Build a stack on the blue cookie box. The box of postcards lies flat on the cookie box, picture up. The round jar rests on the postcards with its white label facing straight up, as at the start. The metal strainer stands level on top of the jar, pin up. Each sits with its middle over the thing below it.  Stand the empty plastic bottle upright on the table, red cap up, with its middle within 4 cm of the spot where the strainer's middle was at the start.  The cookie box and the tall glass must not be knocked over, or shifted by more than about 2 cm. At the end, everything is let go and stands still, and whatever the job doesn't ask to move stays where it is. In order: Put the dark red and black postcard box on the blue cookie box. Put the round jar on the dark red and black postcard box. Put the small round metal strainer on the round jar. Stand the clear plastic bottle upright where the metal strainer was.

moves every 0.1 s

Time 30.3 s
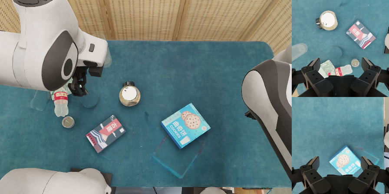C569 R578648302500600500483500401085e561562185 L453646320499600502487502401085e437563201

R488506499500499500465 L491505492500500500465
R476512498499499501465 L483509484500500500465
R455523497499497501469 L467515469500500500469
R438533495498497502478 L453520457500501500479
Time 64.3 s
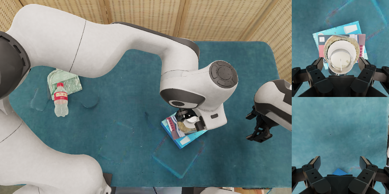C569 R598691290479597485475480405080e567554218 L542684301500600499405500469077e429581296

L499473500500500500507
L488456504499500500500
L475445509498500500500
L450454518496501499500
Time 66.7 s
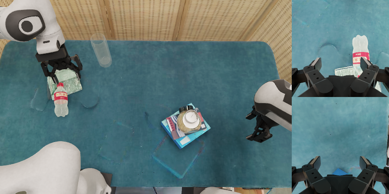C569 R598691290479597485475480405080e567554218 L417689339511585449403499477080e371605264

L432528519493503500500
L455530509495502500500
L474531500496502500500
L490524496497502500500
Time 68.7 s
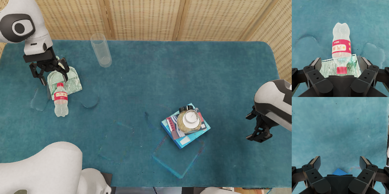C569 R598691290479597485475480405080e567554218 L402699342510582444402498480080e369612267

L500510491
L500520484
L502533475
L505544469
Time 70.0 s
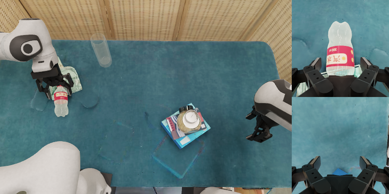C569 R598691290479597485475480405080e567554218 L403713331509581443402497480080e366617262

L502506498
L501505497
L500503497
L499501498
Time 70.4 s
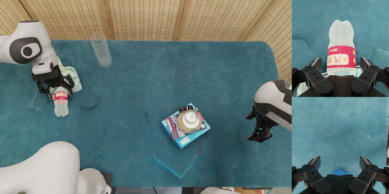C569 R598691290479597485475480405080e567554218 L403715330511582444402499479080e366618260

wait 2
L499499501
L499499501
L498499501
L499499501
hold
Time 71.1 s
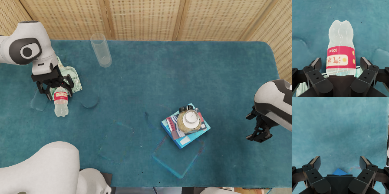C569 R598691290479597485475480405080e567554218 L403715330511583445402499479080e366617260

hold
hold
hold
hold
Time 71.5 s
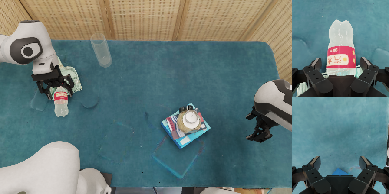C569 R598691290479597485475480405080e567554218 L403715331510583444402498480080e366617260

hold
hold
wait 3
L499499501500500500460
L499499501500500500460
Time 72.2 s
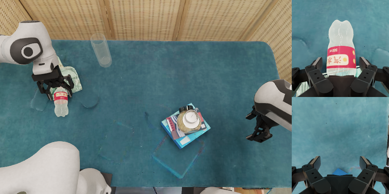C569 R598691290479597485475480405080e567554218 L403715330510582444402498480071e366617260

L499499500500500500460
L500499500500500500460
L500499500500500500470
L500499500500500500474
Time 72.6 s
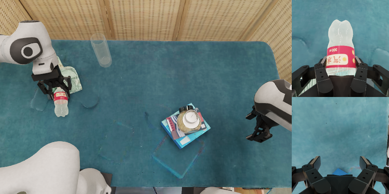C569 R598691290479597485475480405080e567554218 L403715331510583444402498480051e366616260

L500491500500499500474
L500483500501499500475
L502472499507493501490
L503464496513487503490
L505460490519480505490
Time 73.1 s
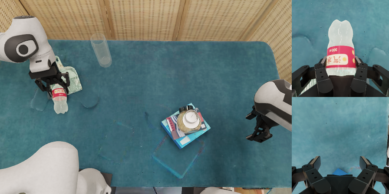C569 R598691290479597485475480405080e567554218 L403709333511587452404498473051e366614255

L505460483523476507490
L507463478524473510490
L507467476525472513490
L508472477524473516490
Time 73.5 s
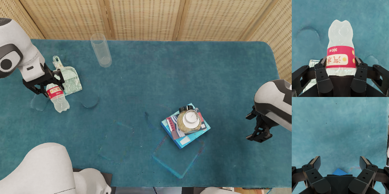C569 R598691290479597485475480405080e567554218 L403698330513596477414499449051e366607233

L509474478524473518490
L509475479523473520490
L509476480522472521490
L507476480520472523490
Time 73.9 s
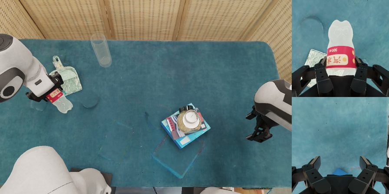C569 R598691290479597485475480405080e567554218 L406691325498600500431499428051e372601214

L506477480519471524490
L505478479518471526490
L504480479517471527490
L503483477515471528490
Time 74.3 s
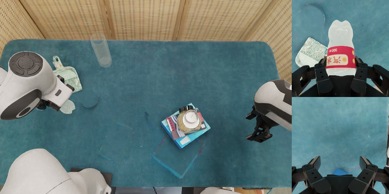C569 R598691290479597485475480405080e567554218 L409686320474596512454498411051e380594206

L501485475513471530490e533451510
L499489473511471532490e534444530
L498492473510471533490
L499501474508471534490
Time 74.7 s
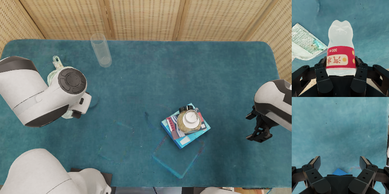C569 R598691290479597485475480405080e567554218 L411685310446584509480498402051e388581214

L501507476506471534490
L499513482504473534490
L496516489503474535490
L491517499502480530490
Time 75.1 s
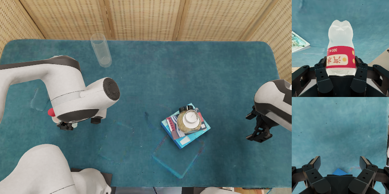C569 R598691290479597485475480405080e567554218 L416692301429570493506496400051e405564240

L486519506502485526490e668466579
L478513509502490523490
L473508508502494520490
L476505507502497516490
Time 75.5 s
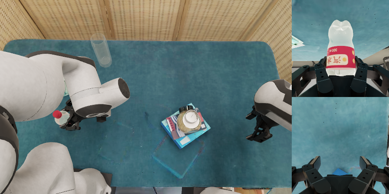C569 R598691290479597485475480405080e567554218 L414697301420558485516497401051e437557255

L488504507503498509490
L497502507503499505490
L502500506503499502490
L504500505503499501490
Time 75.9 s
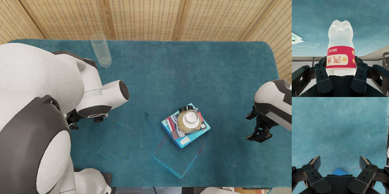C569 R598691290479597485475480405080e567554218 L410698302417554485516498401051e449557259

L505500504
L505500503
L505500503
L504500502
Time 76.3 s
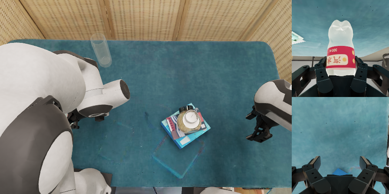C569 R598691290479597485475480405080e567554218 L412698303417554485517500401051e450557259

hold
hold
hold
hold
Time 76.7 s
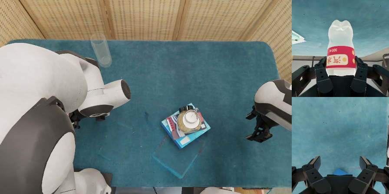C569 R598691290479597485475480405080e567554218 L412698303417554486517500401051e450558259

hold
hold
L500500500500500500534
L500500500500500500534
L500500500500500500534
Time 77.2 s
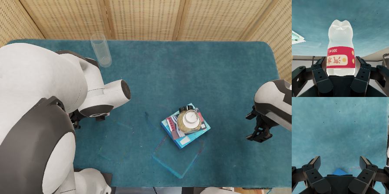C569 R598691290479597485475480405080e567554218 L412698303417554486517500401065e450558259

L500500500500500500524
L508494501500500500515
L516489503500500500506
L530480505
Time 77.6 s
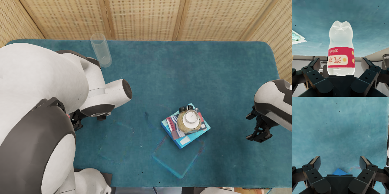C569 R598691290479597485475480405080e567554218 L414697304417554486518501402085e450557258

L540471506
L543465506
L541462505
L531464502
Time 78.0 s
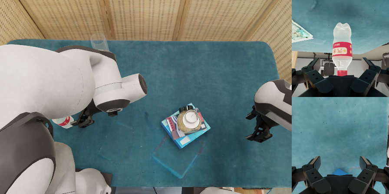C569 R598691290479597485475480405080e567554218 L426689306416552487516503401085e446557256

L522468500498499498500
L511478498497499498500
L504486496497499498500
L500491496497500499500
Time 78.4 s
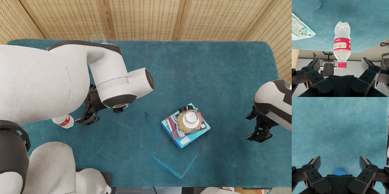C569 R598691290479597485475480405080e567554218 L431684307417554487517503402085e440556254

L498493495497500499500
L498493496497500500500
L498493496497500500500
L499495497
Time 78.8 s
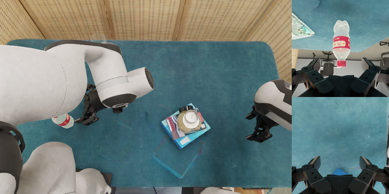C569 R598691290479597485475480405080e567554218 L430683306416553486517502402085e438556254

L500497498
hold
hold
hold
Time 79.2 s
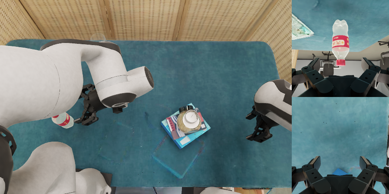C569 R598691290479597485475480405080e567554218 L431682306417554486517500402085e436556254

hold
hold
hold
hold
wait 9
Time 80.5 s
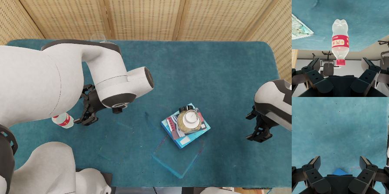C569 R598691290479597485475480405080e567554218 L430682306417553485517500402085e436556254

done
